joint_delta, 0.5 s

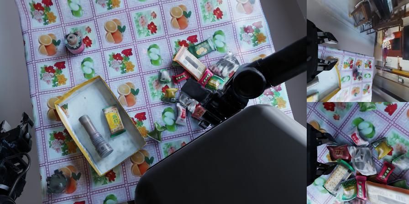R joints -46 -58 104 -120 -112 28 -58, 167 -191 20, 0 0 -100, 35 -94 0, 56. L joints 16 42 8 -125 56 54 17, 434 324 176, 74 -10 -67, -13 -99 0, 50. Camera 159 36 890, 17 -10 -98, -51 -86 0

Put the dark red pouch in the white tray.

R505509504515511499509499 L500500500500500500500501
